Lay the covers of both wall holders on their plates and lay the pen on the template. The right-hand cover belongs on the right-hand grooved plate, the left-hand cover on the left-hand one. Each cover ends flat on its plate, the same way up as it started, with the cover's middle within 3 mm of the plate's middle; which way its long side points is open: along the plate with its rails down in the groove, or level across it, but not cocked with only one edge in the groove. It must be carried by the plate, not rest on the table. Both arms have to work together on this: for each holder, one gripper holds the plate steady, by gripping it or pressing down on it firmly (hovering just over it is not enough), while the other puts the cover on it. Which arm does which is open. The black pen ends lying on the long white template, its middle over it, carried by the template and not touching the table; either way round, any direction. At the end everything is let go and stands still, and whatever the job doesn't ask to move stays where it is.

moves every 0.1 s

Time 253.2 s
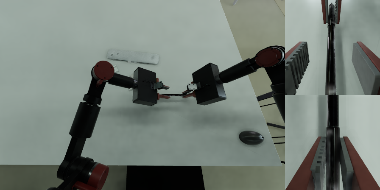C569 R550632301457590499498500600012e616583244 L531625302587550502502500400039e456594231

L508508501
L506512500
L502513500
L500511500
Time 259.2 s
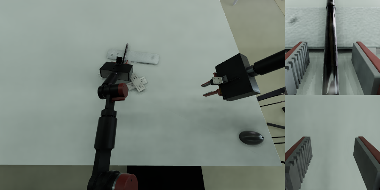C569 R568619302457590500499500600038e624584245 L472639357510550586599501488039e477594222

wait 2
L500494500
L500487500
L492482495
L485479490
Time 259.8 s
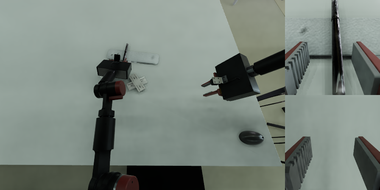C569 R568619302457590500499500600038e624584245 L469633355510550586599501488039e476595221

L470486479
L456492471
L450496467
L449494467e460521475
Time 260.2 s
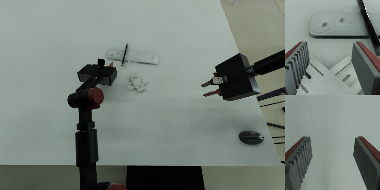C569 R568619302457590500499500600038e624584245 L452629343510550586599501488039e467601212

L450491467e457518475
L450488467
L464490476
L477494485
